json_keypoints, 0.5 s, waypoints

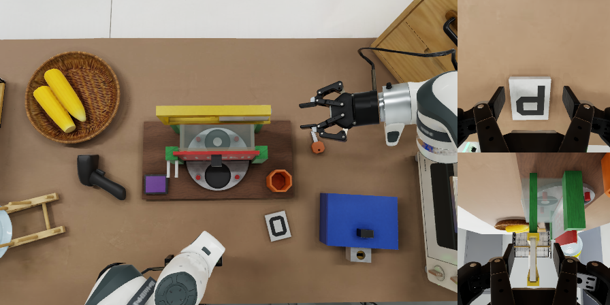R 662 -168 173, 0 89 -45, -100 0 0, 50. L 309 110 25, -2 1 -100, 5 -100 -1, 77. Camera 484 11 870, 13 1 -99, -1 -100 -1
{"right": {"points": [661.6, -275.5, 226.8, 696.8, -168.5, 172.6, 626.9, -168.4, 172.5]}, "left": {"points": [311.7, 108.1, 145.2, 311.3, 61.4, 24.6, 306.6, 157.9, 25.9]}}

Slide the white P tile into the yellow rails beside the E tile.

{"right": {"points": [661.4, -275.3, 227.0, 696.7, -168.4, 172.7, 626.9, -168.2, 172.6]}, "left": {"points": [309.7, 112.8, 125.0, 311.3, 67.9, 3.6, 307.8, 164.6, 6.4]}}
